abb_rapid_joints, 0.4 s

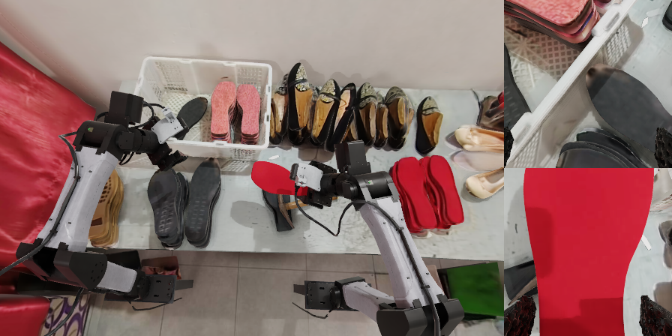R joints 13 80 74 -61 -26 -64, 290 -167 201, 25 52 -82, 97 -19 18, 71. L joints -8 96 99 -66 22 42, 380 197 240, 36 -42 -83, -81 -58 -6, 93. Camera 39 -24 916, 38 0 -92, 4 -100 1
T_ROB_R: MoveAbsJ [12.8,79.8,74.4,-60.8,-26.4,-63.9], vmax, fine, tool0;
T_ROB_R: g_MoveTo 70.7;
T_ROB_L: MoveAbsJ [-7.5,96.0,98.8,-66.3,21.9,42.4], vmax, fine, tool0;
T_ROB_L: g_MoveTo 92.6;

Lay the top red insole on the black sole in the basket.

T_ROB_R: MoveAbsJ [23.6,88.7,79.0,-53.2,-25.3,-64.5], vmax, fine, tool0;
T_ROB_R: g_MoveTo 65.5;
T_ROB_L: MoveAbsJ [-14.1,84.2,85.0,-61.0,24.0,51.6], vmax, fine, tool0;
T_ROB_L: g_MoveTo 93.8;
